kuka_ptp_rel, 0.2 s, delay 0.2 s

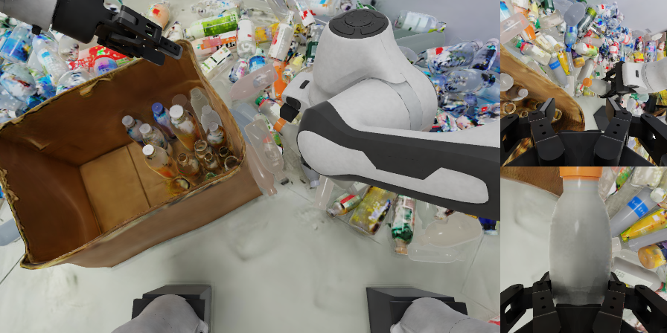R joints 18 6 16 -134 2 129 -67, 382 -38 332, -18 -5 -98, 81 -58 -11, 51. L joints 3 -5 11 -123 -45 100 5, 492 258 531, -1 -73 -68, -33 -64 69, 62. Camera 172 104 938, 29 2 -96, 1 -100 -1

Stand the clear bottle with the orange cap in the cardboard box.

R: PTP_REL {A1 -0.40, A2 2.61, A3 0.64, A4 6.09, A5 1.62, A6 1.13, A7 -8.97}
R: GRIP(12.0)
L: PTP_REL {A1 0.40, A2 3.57, A3 -0.10, A4 3.64, A5 -3.12, A6 -2.26, A7 -4.43}
L: GRIP(55.0)
